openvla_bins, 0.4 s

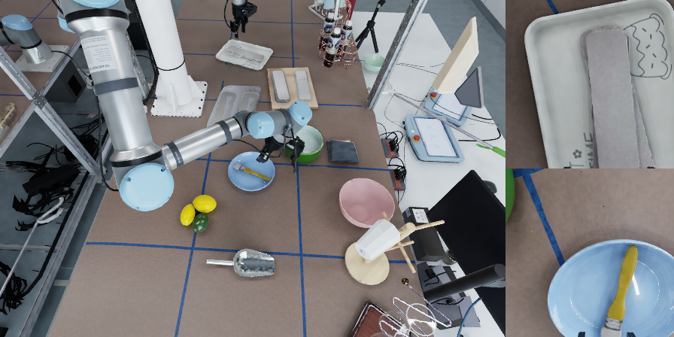R 34 -52 1113, -37 39 84, -37 77 -52, 40. L -75 -786 1612, 0 57 82, -56 68 -47, 68. Camera 1007, 0 -56 -83

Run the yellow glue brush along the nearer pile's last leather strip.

128 130 127 128 129 130 116 128 128 128 128 128 128 199
